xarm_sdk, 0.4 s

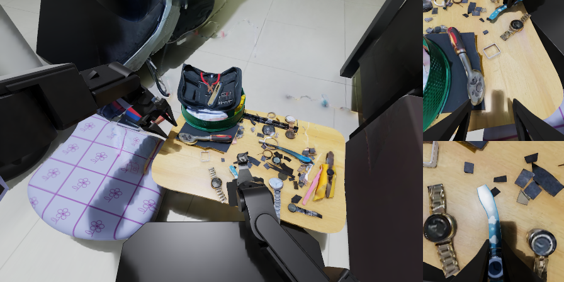R 398 -62 25, 47 6 -88, 13 -99 1, 14. L 569 166 91, -32 -62 -72, -89 46 0, 51. Base. Camera 218 27 612, 51 0 -86, -1 -100 0
right.set_servo_cartesian([398.3, -62.2, 24.6, 179.6, -28.5, 7.7])
right.set_gripper_position(118)
left.set_servo_cartesian([568.6, 165.7, 91.3, -180.0, -43.8, -117.3])
left.set_gripper_position(435)
base.move(0.0, 0.0, 0.0)

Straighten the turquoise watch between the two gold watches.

right.set_servo_cartesian([398.7, -62.1, 17.1, 179.0, -28.6, 7.9])
right.set_gripper_position(0)
left.set_servo_cartesian([568.6, 165.8, 91.1, -180.0, -43.8, -117.2])
left.set_gripper_position(444)
